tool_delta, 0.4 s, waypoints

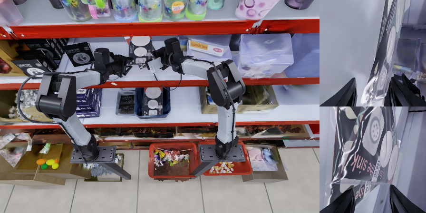R -40 663 683, -60 47 65, -32 -89 34, 44. L -173 676 653, 59 42 69, 27 -91 33, 44. Camera 1024, -2 87 49, 100 2 0

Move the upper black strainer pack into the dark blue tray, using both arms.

R516508499498505499499 L502513499490500496475
